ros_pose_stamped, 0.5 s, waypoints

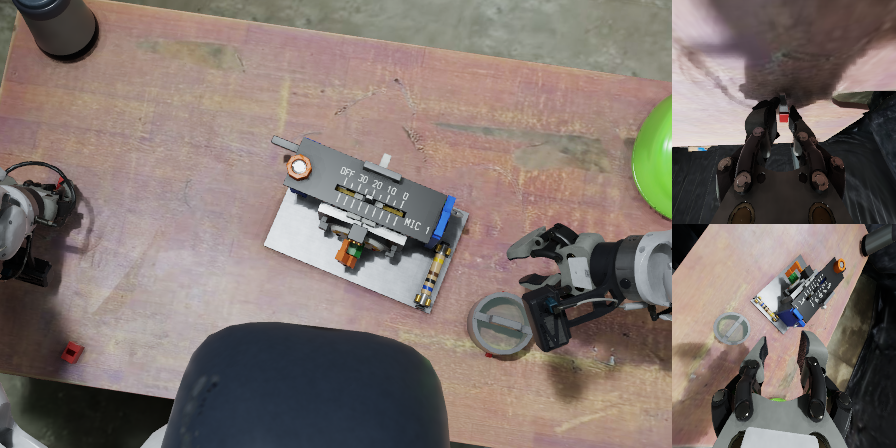R 329 -231 244, 0 69 -73, 78 46 43, 43. L 362 454 15, 35 -4 -94, 13 99 1, 11. Camera 181 -15 1303, 15 2 -99, 15 -99 0
right_pose: {position: {x: 0.3286, y: -0.2315, z: 0.2443}, orientation: {x: -0.400, y: -0.838, z: -0.334, w: 0.160}}
right_gripper: {position: 0.0426}
left_pose: {position: {x: 0.3625, y: 0.4541, z: 0.0147}, orientation: {x: 0.063, y: 0.982, z: -0.008, w: 0.177}}
left_gripper: {position: 0.0109}

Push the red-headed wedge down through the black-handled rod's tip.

right_pose: {position: {x: 0.3345, y: -0.2037, z: 0.2417}, orientation: {x: -0.491, y: -0.749, z: -0.386, w: 0.221}}
right_gripper: {position: 0.0228}
left_pose: {position: {x: 0.3680, y: 0.4189, z: 0.0550}, orientation: {x: -0.040, y: 0.988, z: -0.012, w: 0.151}}
left_gripper: {position: 0.0000}
